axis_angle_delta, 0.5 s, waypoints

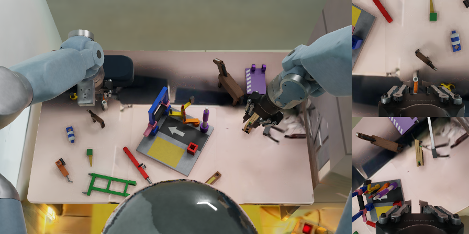R 458 -227 185, 9 25 -96, -70 -67 -24, 17. L 631 151 76, 17 -3 -99, 9 100 -1, 25. Camera 5 8 1215, 43 -5 -90, -11 -99 0

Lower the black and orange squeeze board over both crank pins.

right position: 0.0 0.0 0.0; gripper: 1.8
left position: 0.9 0.0 -4.6; rotation: 0.80 -0.59 0.09 0.3; gripper: 2.7
